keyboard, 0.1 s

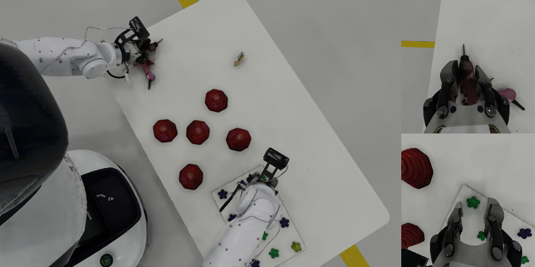R 202 1074 65, 22 91 36, 85 0 -53, 47. L -176 1076 520, 65 62 44, 56 0 -83, 37. Camera 1107, 0 98 20, 100 0 0

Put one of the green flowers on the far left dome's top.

R> x1 L> f2 x19
